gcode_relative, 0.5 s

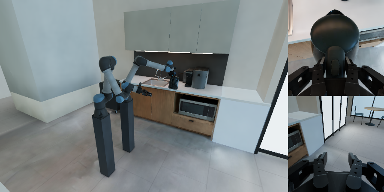R 482 36 251, 84 40 -36, 43 -90 2, 45. L 458 907 254, 7 49 -87, 98 -18 -2, 37. Camera 1116 -1266 796, -45 82 -36, 88 48 0

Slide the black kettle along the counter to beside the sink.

T1 G91 G1 X0.0 Y0.0 Z0.0 A0.0 B0.0 C0.0 S45.6
T2 G91 G1 X-17.6 Y123.6 Z-11.0 A-0.1 B0.2 C-3.8 S0.1
